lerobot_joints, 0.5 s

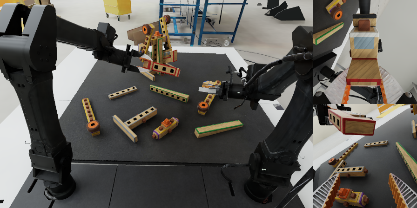R joints -6 96 37 16 -75 -16, 340 -181 172, 38 91 -16, 81 -41 -41, 63. L joints -10 105 77 -25 69 -68, 380 51 253, 3 -96 -28, 49 -23 84, 31. Camera -218 11 557, 77 0 -64, 1 -100 1
{"right_j1.pos": -6.3, "right_j2.pos": 95.9, "right_j3.pos": 36.9, "right_j4.pos": 16.2, "right_j5.pos": -74.6, "right_j6.pos": -16.5, "right_grip.pos": 70, "left_j1.pos": -9.5, "left_j2.pos": 104.8, "left_j3.pos": 77.3, "left_j4.pos": -24.6, "left_j5.pos": 68.9, "left_j6.pos": -67.6, "left_grip.pos": 34}

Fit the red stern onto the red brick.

{"right_j1.pos": -5.2, "right_j2.pos": 95.4, "right_j3.pos": 35.6, "right_j4.pos": 27.9, "right_j5.pos": -73.4, "right_j6.pos": -34.0, "right_grip.pos": 70, "left_j1.pos": -10.3, "left_j2.pos": 106.5, "left_j3.pos": 78.0, "left_j4.pos": -22.6, "left_j5.pos": 71.4, "left_j6.pos": -67.0, "left_grip.pos": 22}
